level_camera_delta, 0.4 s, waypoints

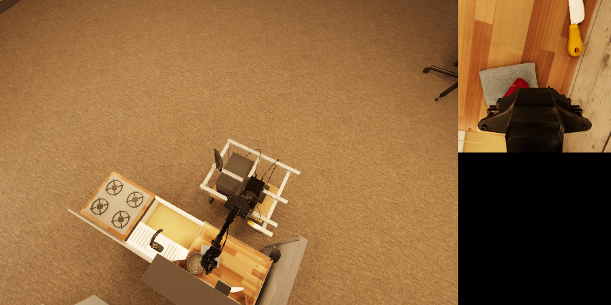R -86 1263 15, 4 99 -11, -25 -10 -96, 32. Camera 1338, 0 90 44, 100 0 0

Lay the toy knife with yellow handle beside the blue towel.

R616527403509475506515
